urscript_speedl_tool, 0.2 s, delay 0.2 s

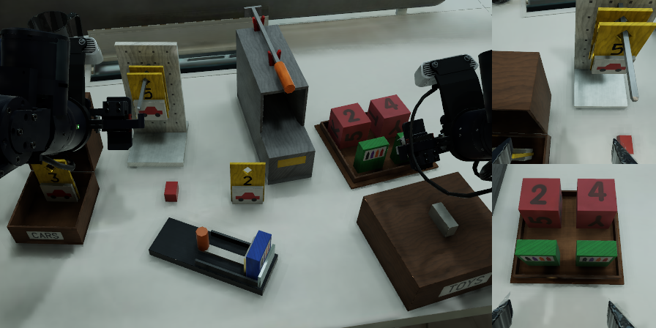R 247 481 494, -22 71 67, 95 1 30, 59. L -201 440 480, 1 66 75, 100 -1 -1, 64. Camera 602, 0 73 68, 100 0 0

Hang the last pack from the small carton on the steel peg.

speedl(in_tool([0.000, 0.000, 0.000, 0.00, 0.00, 0.00]), a=5) # right
rq_move(82) # right
speedl(in_tool([-0.128, -0.092, 0.064, 0.00, -0.01, 0.02]), a=5) # left
rq_move(68) # left
